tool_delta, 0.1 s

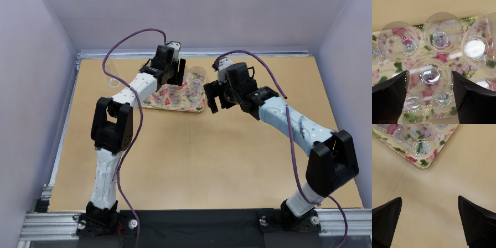R 112 794 555, -38 65 66, 87 0 50, 82. L -64 874 720, 20 65 73, 97 -1 -25, 62. Camera 972, -1 87 49, 100 1 0

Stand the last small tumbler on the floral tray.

R500500500500500500501 L487497518498501502493
